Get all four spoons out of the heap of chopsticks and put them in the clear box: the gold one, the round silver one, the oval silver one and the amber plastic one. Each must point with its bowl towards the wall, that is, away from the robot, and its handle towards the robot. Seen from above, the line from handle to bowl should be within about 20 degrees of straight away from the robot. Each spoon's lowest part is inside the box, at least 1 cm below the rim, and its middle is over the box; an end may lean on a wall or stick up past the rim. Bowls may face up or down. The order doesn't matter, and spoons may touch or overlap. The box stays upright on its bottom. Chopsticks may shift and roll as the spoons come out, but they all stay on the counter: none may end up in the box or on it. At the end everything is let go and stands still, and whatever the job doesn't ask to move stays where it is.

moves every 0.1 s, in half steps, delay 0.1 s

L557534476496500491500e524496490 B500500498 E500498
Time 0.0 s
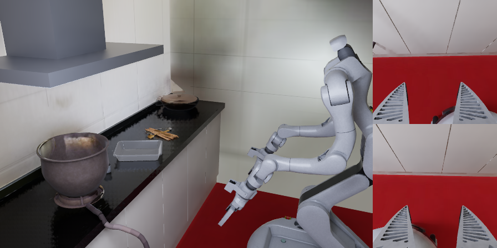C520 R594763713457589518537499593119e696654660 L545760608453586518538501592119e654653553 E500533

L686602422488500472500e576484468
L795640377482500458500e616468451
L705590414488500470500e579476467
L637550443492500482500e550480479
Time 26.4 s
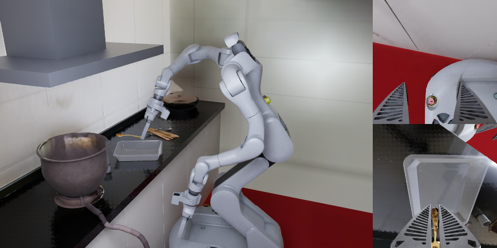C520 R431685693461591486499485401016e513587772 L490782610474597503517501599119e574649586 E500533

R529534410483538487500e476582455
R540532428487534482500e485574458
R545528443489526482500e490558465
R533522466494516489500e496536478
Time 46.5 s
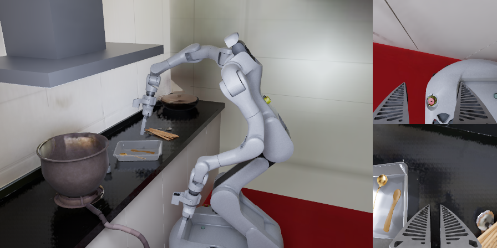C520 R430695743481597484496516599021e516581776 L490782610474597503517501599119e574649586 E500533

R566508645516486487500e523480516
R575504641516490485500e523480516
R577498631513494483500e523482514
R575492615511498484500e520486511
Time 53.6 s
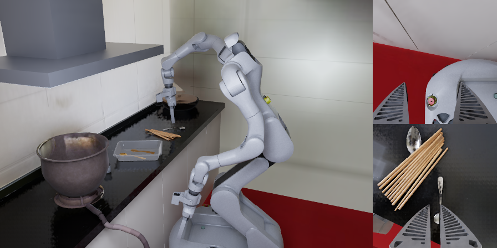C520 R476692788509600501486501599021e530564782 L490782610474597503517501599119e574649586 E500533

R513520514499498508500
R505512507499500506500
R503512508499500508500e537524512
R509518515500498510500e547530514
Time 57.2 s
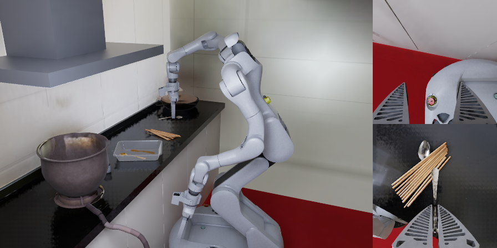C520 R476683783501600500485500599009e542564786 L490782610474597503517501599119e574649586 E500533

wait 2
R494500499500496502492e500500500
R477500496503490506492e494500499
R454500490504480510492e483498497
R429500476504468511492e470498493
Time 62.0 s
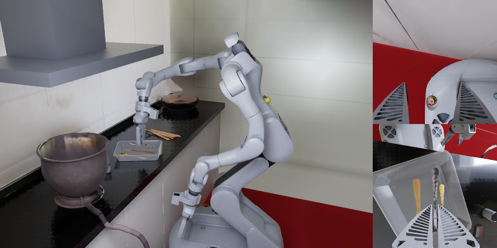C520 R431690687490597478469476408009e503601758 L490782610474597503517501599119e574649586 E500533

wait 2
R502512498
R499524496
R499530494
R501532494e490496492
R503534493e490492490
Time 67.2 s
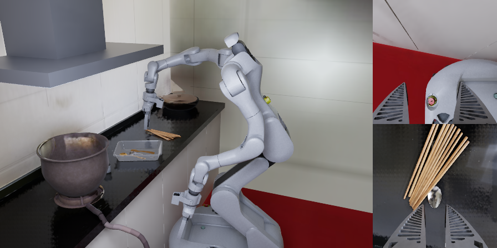C520 R431695769486599502488500401049e514587773 L490782610474597503517501599119e574649586 E500533

hold
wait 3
R496510501
R490522504
R492518499
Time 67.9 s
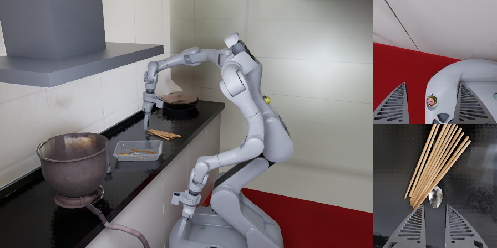C520 R430697769486599502488500401049e513588772 L490782610474597503517501599119e574649586 E500533

R490518500
R486522500
R490516500
R494516499
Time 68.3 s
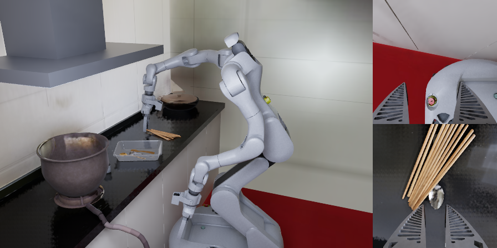C520 R429700770487599502489500401049e511589770 L490782610474597503517501599119e574649586 E500533

R496522501
R498524498e500500500
R498520500e500498502
R493508497
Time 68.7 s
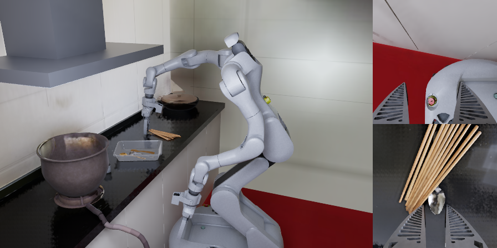C520 R429704769487599502489500401049e511590770 L490782610474597503517501599119e574649586 E500533

R502508500
R514506500
R520504501
R521504503
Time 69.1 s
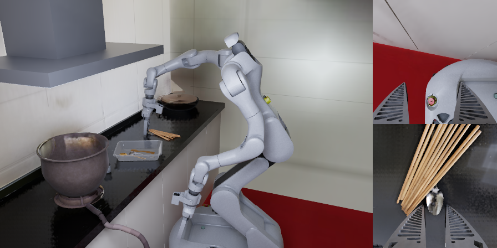C520 R431705769487599501489500401049e512590771 L490782610474597503517501599119e574649586 E500533

R519502503
R518500501
R518500501
R511500502
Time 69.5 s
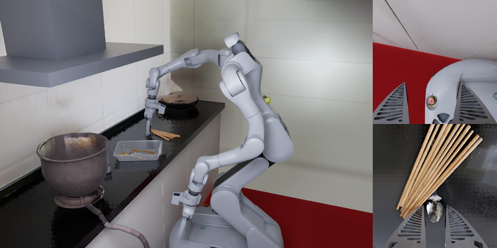C520 R435705768486599501489500401049e516590774 L490782610474597503517501599119e574649586 E500533

R505500503
R500500502500500502494
R500500502500500502494
R499500504502500502488
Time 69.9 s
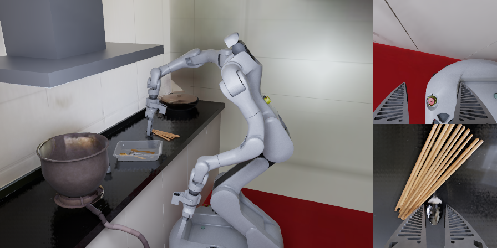C520 R435705768486599501489499401043e517590775 L490782610474597503517501599119e574649586 E500533

R499500504502500500490
R500500502500500500494
R500500500500500500495
R502500500500500500495
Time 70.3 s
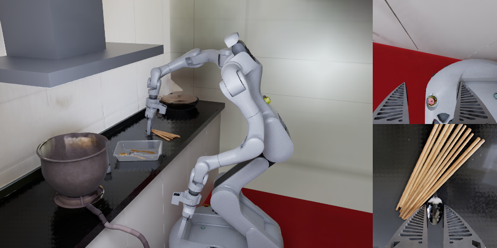C520 R435705769486599502489500401038e518589776 L490782610474597503517501599119e574649586 E500533

R496490499501500508505
R490480502500500514500
R487476504501502518500
R485472507503502520500
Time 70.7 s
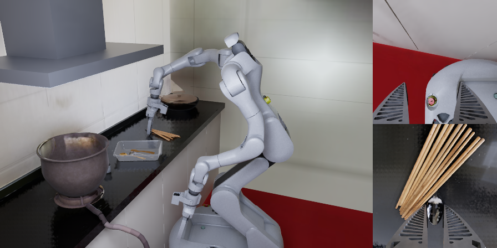C520 R434703768479598502489500401038e524589779 L490782610474597503517501599119e574649586 E500533

R485470505501500520500
R485470505501500518500
R484470503501502518500
R484470503501502520500
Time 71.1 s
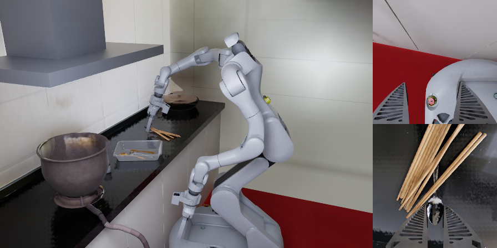C520 R432698769467594503489500401038e533588783 L490782610474597503517501599119e574649586 E500533

R487470504503500520500
R489472506503500520500
R490472504501502520500
R492474503501502518500
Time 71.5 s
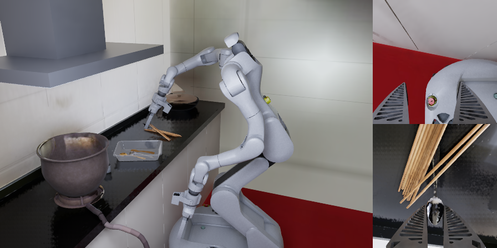C520 R430692769454588505489500401038e542588785 L490782610474597503517501599119e574649586 E500533

R485478505502502510500
R475478506
R465472506
R463470506
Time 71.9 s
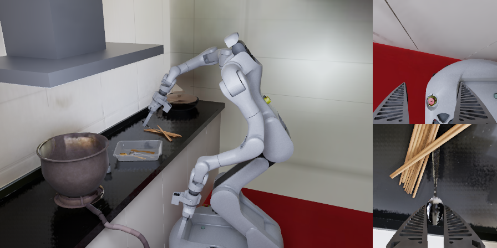C520 R426688770450586506488500401038e543587786 L490782610474597503517501599119e574649586 E500533

R471446485
R476420466
R483442474e486472500
R490476492e494482501
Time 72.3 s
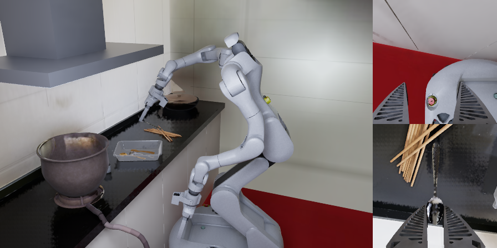C520 R423679766451587506488500401038e540585785 L490782610474597503517501599119e574649586 E500533

R490486500
R493492497
R495496497
R495496497
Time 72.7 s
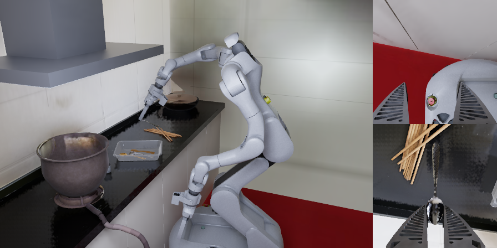C520 R422677766450586506488501401038e538583785 L490782610474597503517501599119e574649586 E500533

R498496498
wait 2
R491498495e491500497
R477500484500504498500e468500491
R459506464499508494500e436502481
R445512439498510490500e409506465
R441518407496512489500e392514450
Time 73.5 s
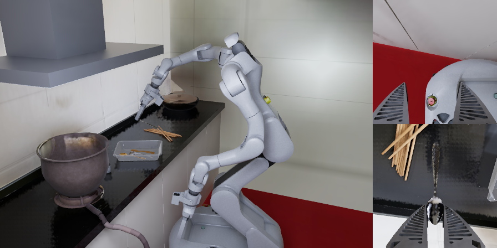C520 R414676759453588507483499401038e527584780 L490782610474597503517501599119e574649586 E500533

R449528371493512485500e387524432
R466536341490510479500e390532416
R490540323488510476500e400538406
R513540319486508476500e419540404
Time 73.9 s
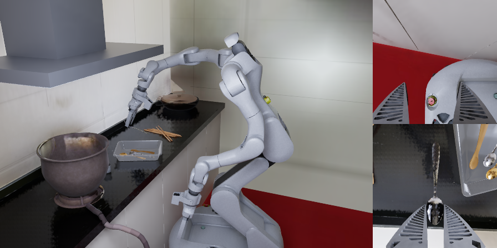C520 R406680728465594503473494404038e507588766 L490782610474597503517501599119e574649586 E500533

R528536333486506476500e438538411
R534530366488504478500e456532424
R526520418494502487500e475520451
R513512469e490510479
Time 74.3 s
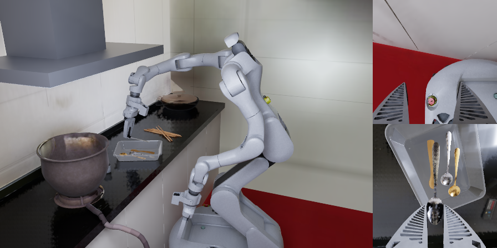C520 R411685701478598496469489406038e497594753 L490782610474597503517501599119e574649586 E500533

R504506497
R502504502
R503504504
R503504504
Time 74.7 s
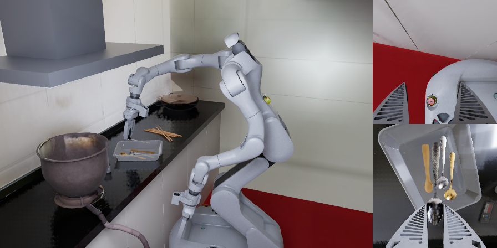C520 R411685700479598496469489406038e496594751 L490782610474597503517501599119e574649586 E500533

R503504504
R501502504
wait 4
R500512500
R498524498
R499526494
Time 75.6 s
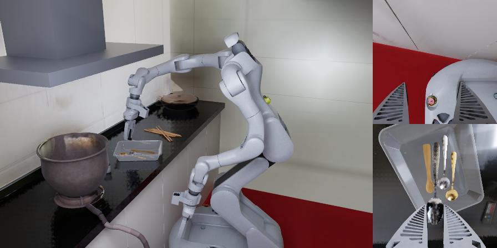C520 R411687700479598496468489406038e496595751 L490782610474597503517501599119e574649586 E500533

R501528494e492494491
R499532496e492492491
R491518495
R495522497
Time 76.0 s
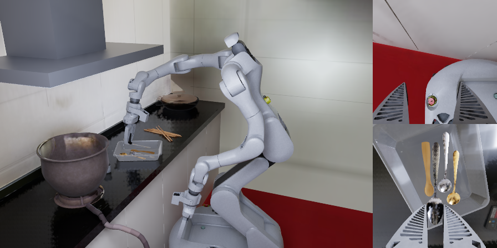C520 R411693699479598496468489406038e495596749 L490782610474597503517501599119e574649586 E500533

R498528498502500500500
R500530498
R499530496
R499532496
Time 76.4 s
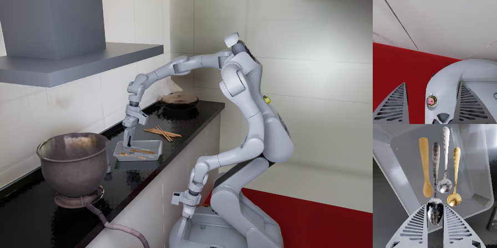C520 R410698699479598497468490406038e495598747 L490782610474597503517501599119e574649586 E500533

R501530496
R502522498
R502516500e497496494
R502510502500498498514e497494496
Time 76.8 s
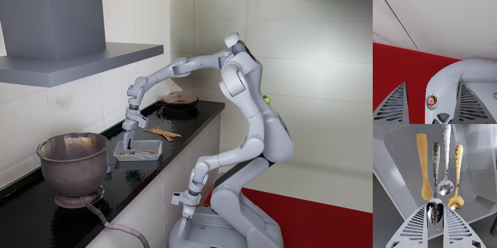C520 R411703699480598497468491406038e495599745 L490782610474597503517501599119e574649586 E500533

R496498499500498500510
R499498496500498500505
R501500496
hold
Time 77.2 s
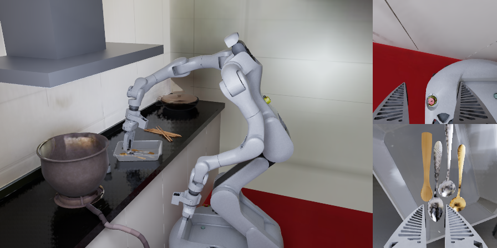C520 R410703699480598497468491406047e494599745 L490782610474597503517501599119e574649586 E500533

hold
R500478498
R502456500
R502422510
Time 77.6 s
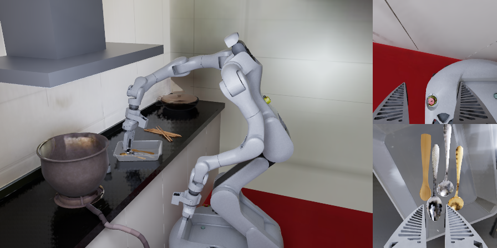C520 R411699698480598497469491405047e494596747 L490782610474597503517501599119e574649586 E500533

R500398514
R512404520
R526420524
R515454518e512458534
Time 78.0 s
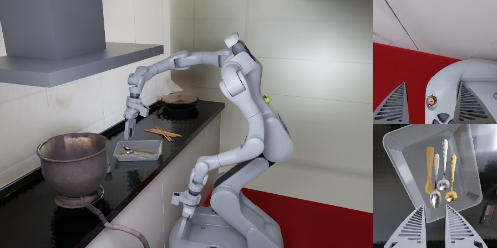C520 R415681701481598497470491405047e495589752 L490782610474597503517501599119e574649586 E500533

R499482508e504472513
R492490501
R498496498
hold
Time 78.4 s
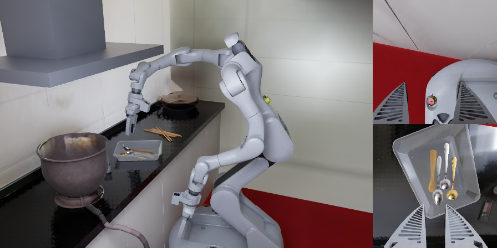C520 R414679702480598497469491405047e496585755 L490782610474597503517501599119e574649586 E500533

hold
hold
hold
hold
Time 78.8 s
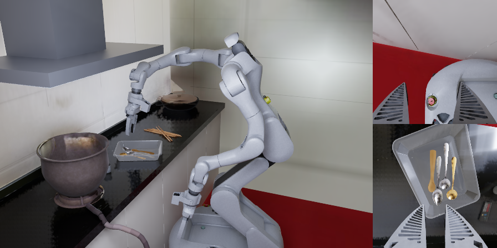C520 R414679702480598497469490405047e496585755 L490782610474597503517501599119e574649586 E500533

hold
hold
hold
hold
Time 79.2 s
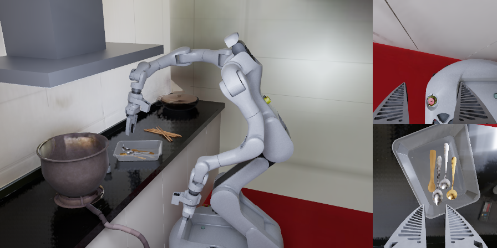C520 R414679702480598497469490405047e496585755 L490782610474597503517501599119e574649586 E500533

hold
hold
hold
hold
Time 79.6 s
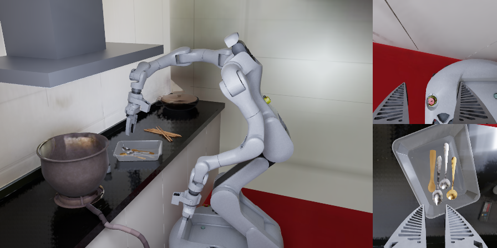C520 R414679702480598497469490405047e496585755 L490782610474597503517501599119e574649586 E500533

done
